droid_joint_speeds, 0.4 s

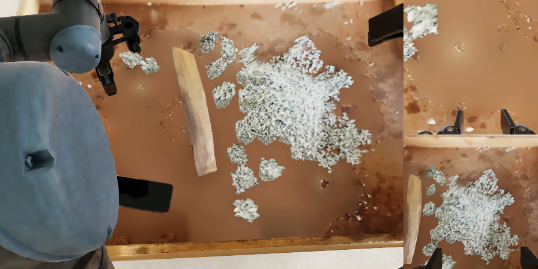R joints -71 -54 -112 -77 81 15, 380 -307 433, 49 0 -87, 1 -100 1, 88. L joints -83 -108 -106 -56 90 78, 566 182 96, 0 0 -100, -95 -32 0, 45. Camera 67 6 767, 46 -6 -89, -7 -100 3

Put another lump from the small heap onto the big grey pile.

[0.00, 0.00, 0.00, 0.00, 0.00, 0.00, 0.00, -0.16, -0.39, 0.62, -0.23, 0.00, 0.02, 0.49]
